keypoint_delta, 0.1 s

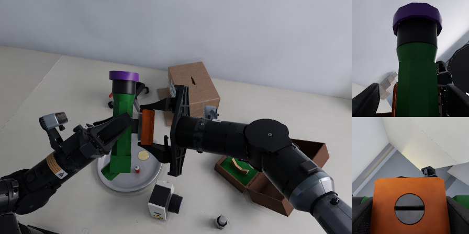R -56 378 264, -87 32 38, -8 66 -74, 66. L -100 364 273, 79 -27 56, 21 -73 -65, 68. Camera 688, 0 80 60, 100 0 0

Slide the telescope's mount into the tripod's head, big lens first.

R500500500497527470504473531 L499497499499505504500499497
